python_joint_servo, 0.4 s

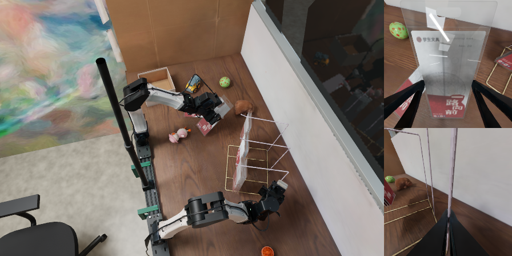R joints -4 126 72 42 -41 -7, 568 -175 148, 78 61 -16, 62 -79 -1, 3. L joints -4 90 53 -13 -12 -15, 408 265 132, 65 19 -73, 29 -96 0, 82. Camera 101 -458 1240, 13 51 -85, 97 -24 0
right.servo_j([-0.065, 2.206, 1.253, 0.735, -0.723, -0.122])
right.gripper.move(0.003)
left.servo_j([-0.071, 1.563, 0.931, -0.223, -0.212, -0.258])
left.gripper.move(0.082)

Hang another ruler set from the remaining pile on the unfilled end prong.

right.gripper.move(0.000)
left.servo_j([-0.170, 1.369, 0.716, 0.139, -0.160, -0.096])
left.gripper.move(0.071)
